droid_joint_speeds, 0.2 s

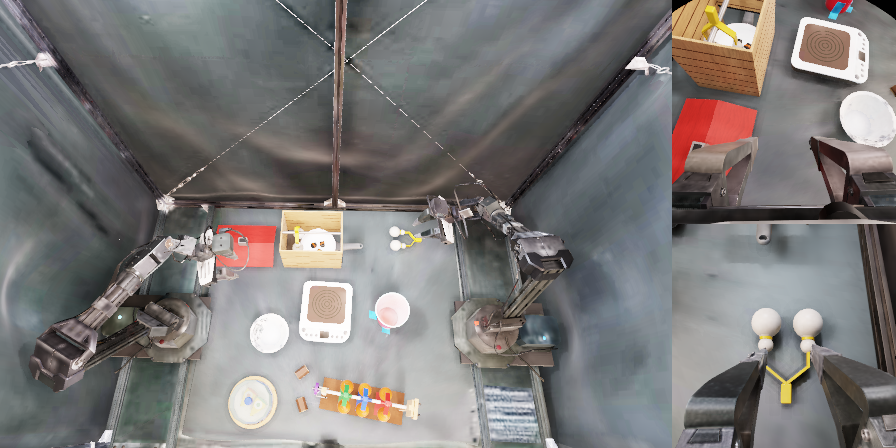R joints -83 10 35 61 62 -125, 310 -267 90, -6 77 -64, 100 6 -2, 31. L joints 64 -39 52 -36 61 66, 142 279 172, 3 -60 -80, -98 -16 8, 50. Camera -226 7 1233, 43 -1 -90, 2 -100 2

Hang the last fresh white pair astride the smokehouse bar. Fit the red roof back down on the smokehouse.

[-0.42, 0.03, 0.09, -0.15, 0.04, -0.31, 0.53, 0.58, 0.46, -0.08, -0.13, 0.06, 0.88, 0.27]
